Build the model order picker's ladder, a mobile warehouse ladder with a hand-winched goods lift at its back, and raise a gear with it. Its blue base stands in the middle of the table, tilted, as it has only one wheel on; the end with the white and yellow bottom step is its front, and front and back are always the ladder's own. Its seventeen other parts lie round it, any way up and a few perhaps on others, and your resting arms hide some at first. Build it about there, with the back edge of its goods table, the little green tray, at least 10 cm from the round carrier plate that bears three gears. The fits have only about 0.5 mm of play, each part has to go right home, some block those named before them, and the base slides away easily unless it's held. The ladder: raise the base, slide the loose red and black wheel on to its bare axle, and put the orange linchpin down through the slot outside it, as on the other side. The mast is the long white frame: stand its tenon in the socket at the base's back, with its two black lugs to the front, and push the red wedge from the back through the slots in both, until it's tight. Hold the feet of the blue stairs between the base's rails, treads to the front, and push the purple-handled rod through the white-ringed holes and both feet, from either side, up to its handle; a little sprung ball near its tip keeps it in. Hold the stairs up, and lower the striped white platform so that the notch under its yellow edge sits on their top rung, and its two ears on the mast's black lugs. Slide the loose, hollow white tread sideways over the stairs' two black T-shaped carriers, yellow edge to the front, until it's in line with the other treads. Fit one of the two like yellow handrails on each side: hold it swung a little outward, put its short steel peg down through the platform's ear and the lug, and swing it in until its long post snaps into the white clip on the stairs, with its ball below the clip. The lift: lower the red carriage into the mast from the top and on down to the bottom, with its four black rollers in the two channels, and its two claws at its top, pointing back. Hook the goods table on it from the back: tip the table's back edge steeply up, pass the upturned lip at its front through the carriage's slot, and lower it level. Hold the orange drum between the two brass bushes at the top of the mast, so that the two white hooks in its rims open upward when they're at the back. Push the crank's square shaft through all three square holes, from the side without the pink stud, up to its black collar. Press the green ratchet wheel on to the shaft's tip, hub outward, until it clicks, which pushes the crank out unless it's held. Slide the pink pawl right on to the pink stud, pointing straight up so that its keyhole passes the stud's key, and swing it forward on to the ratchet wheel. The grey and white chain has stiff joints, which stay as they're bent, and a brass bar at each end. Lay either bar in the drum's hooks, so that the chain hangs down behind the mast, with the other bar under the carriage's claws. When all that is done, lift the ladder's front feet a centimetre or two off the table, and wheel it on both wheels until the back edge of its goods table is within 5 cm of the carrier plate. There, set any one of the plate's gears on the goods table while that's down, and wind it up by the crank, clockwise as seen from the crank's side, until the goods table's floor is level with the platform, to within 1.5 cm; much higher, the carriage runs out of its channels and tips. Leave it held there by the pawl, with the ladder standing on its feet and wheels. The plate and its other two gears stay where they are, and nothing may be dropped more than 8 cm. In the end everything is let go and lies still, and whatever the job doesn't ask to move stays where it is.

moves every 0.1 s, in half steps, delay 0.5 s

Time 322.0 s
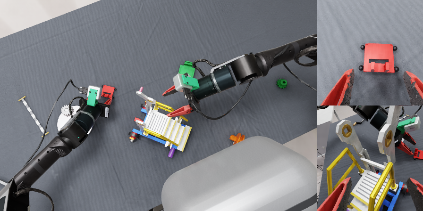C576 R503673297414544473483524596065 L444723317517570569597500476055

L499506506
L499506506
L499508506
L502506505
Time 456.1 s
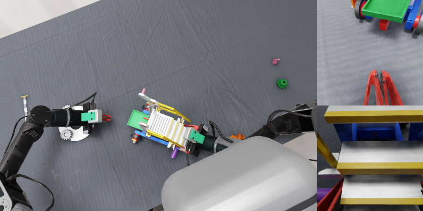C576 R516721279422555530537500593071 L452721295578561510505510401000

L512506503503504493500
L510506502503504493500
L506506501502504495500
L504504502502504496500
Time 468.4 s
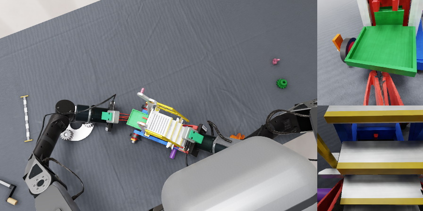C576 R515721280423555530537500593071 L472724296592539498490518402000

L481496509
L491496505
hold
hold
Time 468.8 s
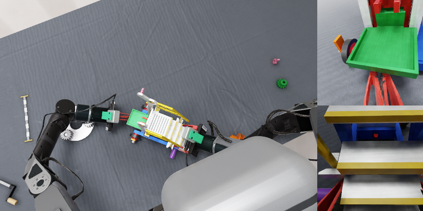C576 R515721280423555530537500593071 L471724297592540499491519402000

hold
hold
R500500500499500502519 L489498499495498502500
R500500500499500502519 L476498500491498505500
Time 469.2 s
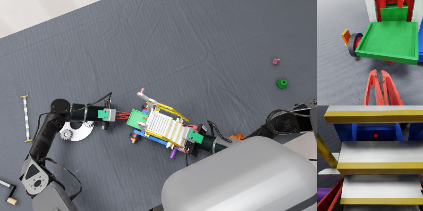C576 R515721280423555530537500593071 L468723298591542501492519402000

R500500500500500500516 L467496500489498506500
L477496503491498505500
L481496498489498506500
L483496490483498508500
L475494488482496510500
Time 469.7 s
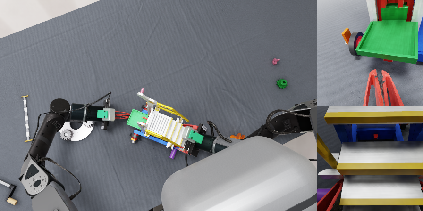C576 R515720280422555531537500593087 L466723298590543500492516402000

L475492488485498509500
R510494498 L471494487484496510500
R519488493 L474496486482494511500
R526484492 L473496483483494512500
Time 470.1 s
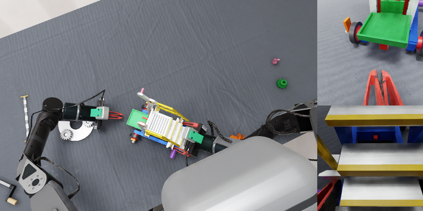C576 R515720280422555531537500593089 L461723297588547498494506400000

R523490493 L475498487487496509500
R523490497502498496500 L479498488488496508500
R527490499503496493500 L482498487487496509500
R530488501505494489500 L480498486487496509500
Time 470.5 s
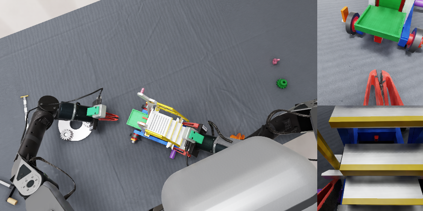C576 R516719279422555530536501593089 L457722294585552494497492400000

R530486503505494489500 L478498486488494508500
R524486505505496494500 L483498488490496507500
R523488506507492490500 L481500485489494510514
R527492508509488484500 L477498483483492512506
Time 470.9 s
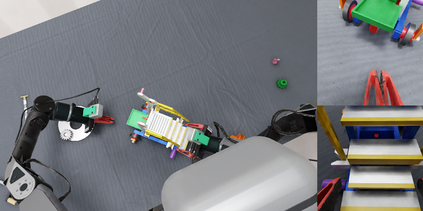C576 R521717277423556529535499594089 L453722292581557491502482402000

R528488511509488484500 L473498481483492512500
R524490511506490487500 L478498486489494510500
R520492509508490488500 L479498484489494510500
R522494510508488486500 L475500482486492511505
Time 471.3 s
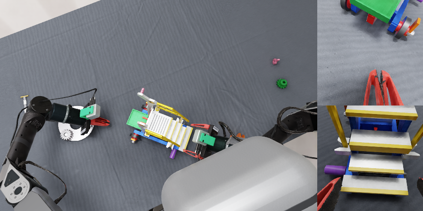C576 R526715277426561527530494595089 L449722289578561489507474404004

R523492506507486485500 L473500481485490513505
R519492511508488488500 L479500484488492512500
R519494511508488488491 L479498484491492511500
R523496508508486486491 L475500482488490512500
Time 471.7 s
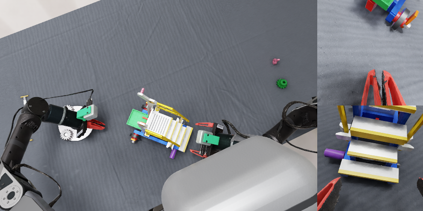C576 R531713278430567524520487597089 L445722286574566487515465408003

R524494509508486486495 L473500481487490514500
R520494509508490488500 L479500484491492511500
R520494509508488488494 L479498484491490511506
R521494507506484487494 L475500482490488513506
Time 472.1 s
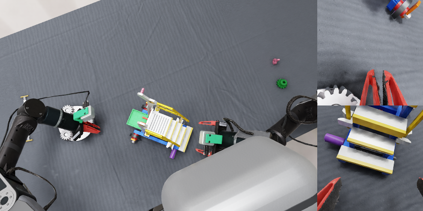C576 R535713278434573520509481598085 L441722283569571484524457413005

R524494509507484485500 L472500480489488515500
R520494509508488488500 L476500485492490512500
R519494507505488489492 L478500486492490512500
R521494507506486487492 L477500483490488513500
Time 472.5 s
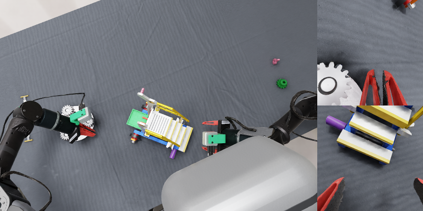C576 R539712279439578517497477597078 L436722280563575483535453419008

R524494511506484487500 L475500482490486513500
R519494507505488489500 L479500484492490512500
R522494510505488489492 L477500483494490513506
R522494506505484489492 L477500483492486514506
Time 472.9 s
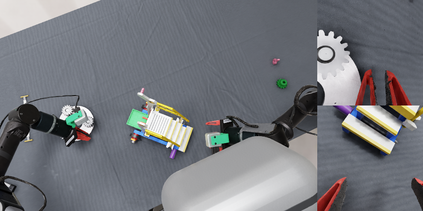C576 R543712279445583513484474595072 L431723277557580482546451426011

R524494509506484487500 L473500481492484514500
R521496507505486489500 L479500484495488511500
R521494507505486489493 L479500484495488511500
R523494506503484488493 L477500483494486513500
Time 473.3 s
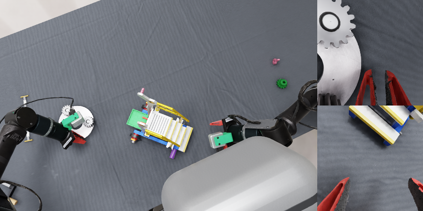C576 R547711280452587510472474592065 L427723274551584482556451433013

R523494508503484488500 L476500485494486513500
R520494509504488491500 L478500486494488513500
R518494508503488493494 L480500486495490511505
R517494506502488492494 L484500486498490510505
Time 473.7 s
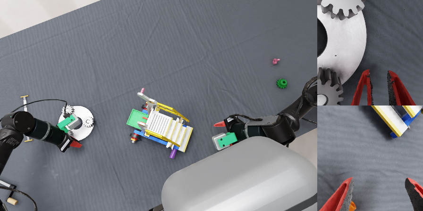C576 R552710280458590507459474588058 L423723270546587482567453443016

R517496506502490492500 L483500488498490510500
R513496506502490492500 L485500489497492507500
R515496507501492494500 L487500490498492505500
R512496508502492495500 L491500491498492505500
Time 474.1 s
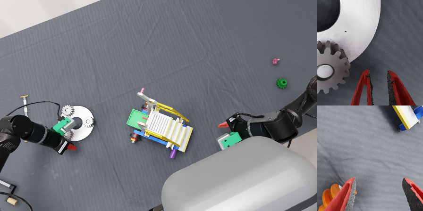C576 R556709281464593504448476582052 L419723268539590482576457451018

R510498507502494495500 L491500491498494505500
R506498505502494496500 L492500494499496506500
R506498505501494498500 L492500494500494504500
R508498506501496498500 L494500495500494504500
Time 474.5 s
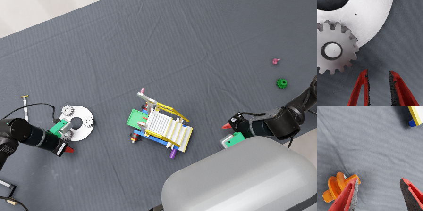C576 R559709281469595501441479578049 L416723266535592483581461457021

R508498506500496496500 L492500494498494504500
R506498505 L495500496498496504500
R504498506501496498500 L495500496
R505500504 L495500496501498503500
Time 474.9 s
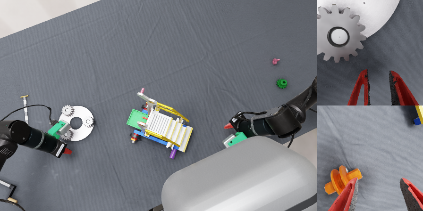C576 R561708281471596500436481575049 L414724265533593483585463461021

R506500507502498496500 L495500496499496502500
R506498507 L495498496498496504500
R504498506501496498500 L497500497
R502500505 L497500497499498502500
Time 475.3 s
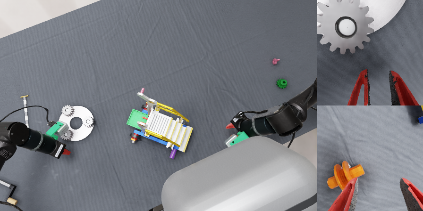C576 R562708281473596499433483573049 L413724264531594484587465464021

R504500506501498498500 L495500496499496502500
R504498506502498496500 L495500496498496504500
R504498506502496496500 L495500496
R504498506 L497500497501498503500
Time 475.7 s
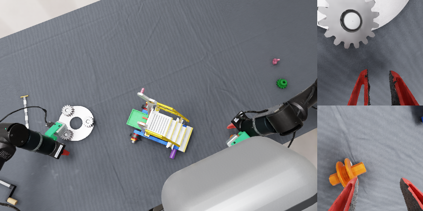C576 R563708281475597498431484571049 L412724263529594484588467467021

R505500504501498498500 L498500495
R505500504 L498500495499498502500
R502500505
R500500504
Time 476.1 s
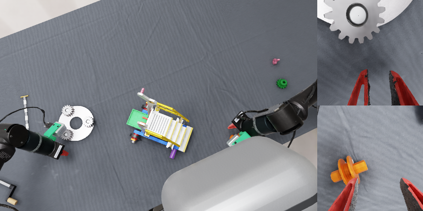C576 R564708281477597497430485569049 L411724263528595484590468469021

R500500504
R500500504
R500500504
hold
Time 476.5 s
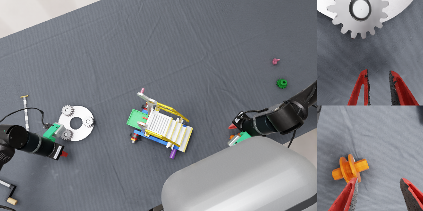C576 R565708281477597497429486568049 L410724262527595485590469470021

R513498501498490495500 L490502493499492506506
R522496499496480489500 L480504486499482513506
R528494502496478489500 L474506479498478514500
R517496501496488494500 L483504484498488508500
R515500500496490494500 L483504484500488509500
R518502499494482493500 L480504482499482513500
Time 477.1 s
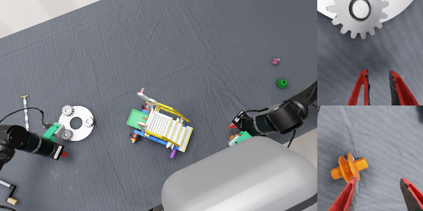C576 R566707281479598496426487566049 L410724262526595485592471473023

R521502498493480492500 L475504478498480514500
R514502502496488494500 L482502483500488509500
R510512498497492497500 L482502481500488509506
R509522495497490497500 L478502481501480512506
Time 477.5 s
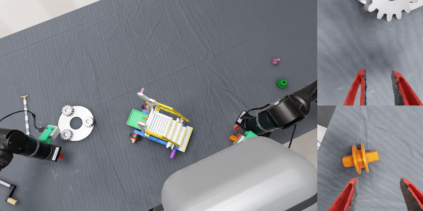C576 R570707281486599491418493556049 L406724260519597487597479484026

R510528492495490496500 L475502478500480513500
R506518492496494498500 L484504482500488509500
R502508495 L484504482500486509500
R502504496 L480502482501480512500
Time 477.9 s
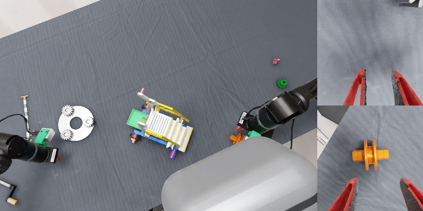C576 R572707281491599486412498547049 L402724257512599489599488495029

R502502496 L475502478503480512500
R500502496 L483502484503488508500
R500502496 L484502482503486508506
L480502482504480511506
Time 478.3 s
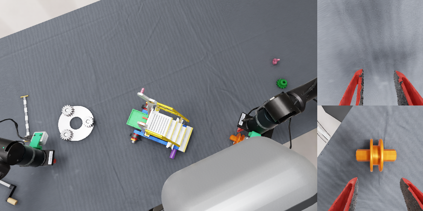C576 R574711280493599484410500543049 L398724255505599491600496508032

L476502476503480512500
L474500475505478513500
L476500476508478512500
L476500476508480512500
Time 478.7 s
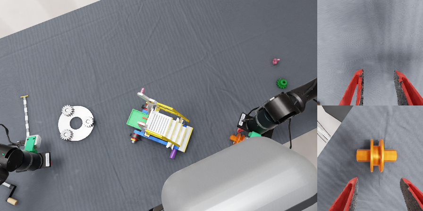C576 R574711280493599484410501543049 L394723252498600494598503520034

L476500476508478512500
L476500476508478510500
L478500477508480510500
L476498476508478510500
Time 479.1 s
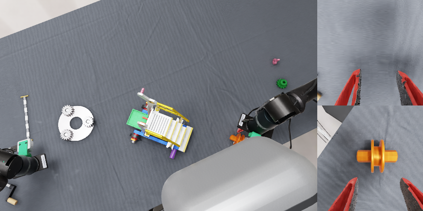C576 R574711280493599484410501543049 L389723249489599498593511536037

L478498477510478511500
L478498477508480510500
L479500475509480509500
L478498477513478510500
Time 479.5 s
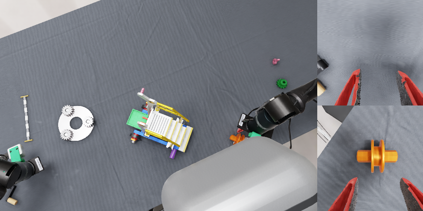C576 R574711280493599484410501543049 L384722246480598502585516551037

L480498476511482509500
L479498475511482509500
L478498477516478509500
L480498476514482508500
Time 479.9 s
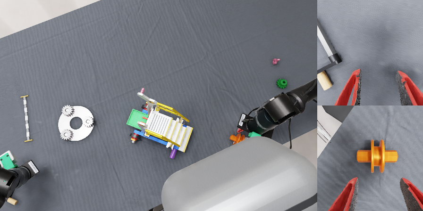C576 R574711280493599484410501543049 L379721243472596506574518565037

L481500474510484507500
L481500478510484507500
L485500480512486508500
L489500482511488505500
